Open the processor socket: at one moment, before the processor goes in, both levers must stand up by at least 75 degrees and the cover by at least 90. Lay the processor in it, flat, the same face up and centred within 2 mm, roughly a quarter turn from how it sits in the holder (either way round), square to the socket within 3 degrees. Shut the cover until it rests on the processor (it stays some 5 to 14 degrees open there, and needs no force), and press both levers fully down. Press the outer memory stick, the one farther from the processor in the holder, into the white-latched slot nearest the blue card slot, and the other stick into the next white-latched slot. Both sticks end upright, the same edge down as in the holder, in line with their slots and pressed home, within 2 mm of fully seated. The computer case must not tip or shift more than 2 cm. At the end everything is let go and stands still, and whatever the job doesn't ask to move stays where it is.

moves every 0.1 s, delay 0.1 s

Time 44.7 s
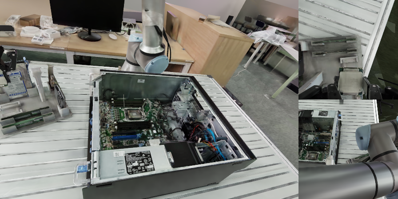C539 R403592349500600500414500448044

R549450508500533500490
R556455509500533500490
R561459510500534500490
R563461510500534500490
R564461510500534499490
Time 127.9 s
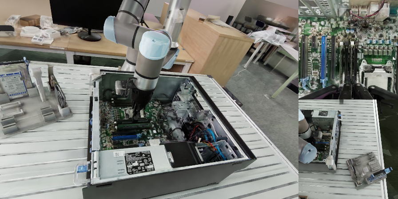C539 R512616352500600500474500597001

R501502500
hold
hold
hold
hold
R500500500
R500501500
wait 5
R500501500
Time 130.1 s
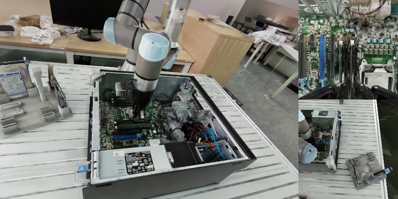C539 R512617352501600500474500597010

R499487499
R499478499500500500507
R500470499499500500507
R500467499499500500520
R500465500499500500520
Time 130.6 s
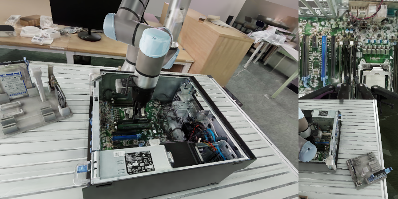C539 R512613352500600501474499597011

R500465500499500500528
R500465500500500500526
R500468500500500500527
R500470500500500500523
R500478499500500500513
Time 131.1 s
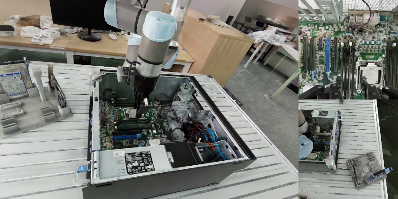C539 R512603352501600501474500597040

R500485499499500500510
R500491499
R500495500
R499497500
hold
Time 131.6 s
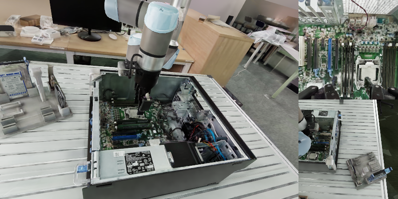C539 R512599352501600500474500597051

hold
hold
hold
hold
hold
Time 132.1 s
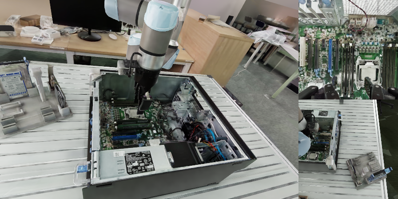C539 R512598352501600500474500597051

hold
hold
hold
hold
hold
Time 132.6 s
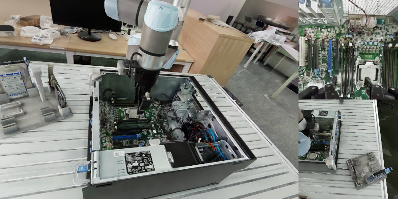C539 R512598352501600500474500597051

hold
hold
hold
hold
hold
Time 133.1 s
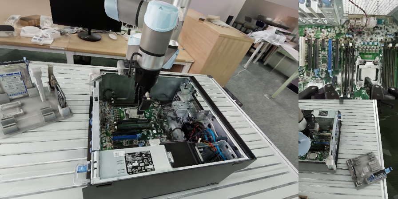C539 R512598352501600500474500597051

done
